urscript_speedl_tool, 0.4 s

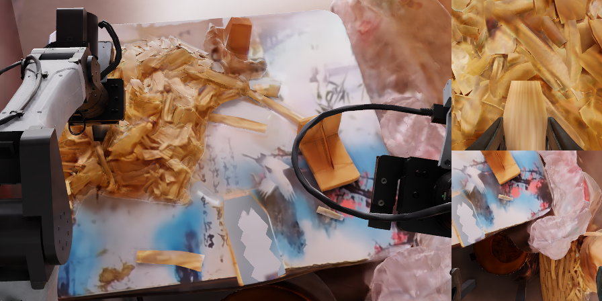R 212 509 276, 6 88 47, 99 2 -16, 98. L -208 745 577, -2 90 43, 100 1 4, 32. Camera 818, 0 83 56, 100 0 0

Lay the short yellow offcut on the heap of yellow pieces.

speedl(in_tool([0.000, 0.000, 0.000, 0.00, 0.00, 0.00]), a=5) # right
rq_move(0) # right
speedl(in_tool([0.001, 0.000, 0.001, 0.01, -0.01, -0.02]), a=5) # left
rq_move(132) # left
